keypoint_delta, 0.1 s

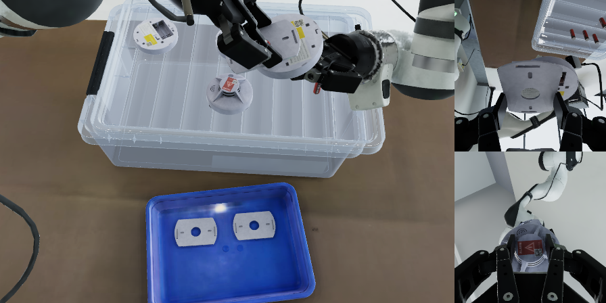R 78 458 405, -76 -45 -46, 56 -11 -82, 45. L 45 386 377, 59 80 9, -14 0 99, 60. Camera 910, -1 87 50, 100 1 0

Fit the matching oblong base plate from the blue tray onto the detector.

R500500500522496468478505533 L512491521504500469496501548
